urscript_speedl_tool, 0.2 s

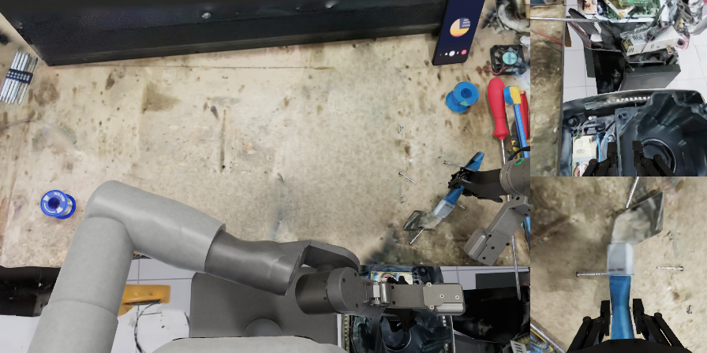R 361 805 171, -17 98 13, -90 -21 38, 24. L 263 816 -40, 69 71 -13, -4 -14 -99, 16. Camera 866, 0 97 23, 100 0 0

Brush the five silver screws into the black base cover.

speedl(in_tool([0.073, -0.030, -0.006, 0.03, 0.03, 0.05]), a=5) # right
rq_move(255) # right
speedl(in_tool([0.000, 0.000, 0.000, 0.00, 0.00, 0.00]), a=5) # left
rq_move(255) # left
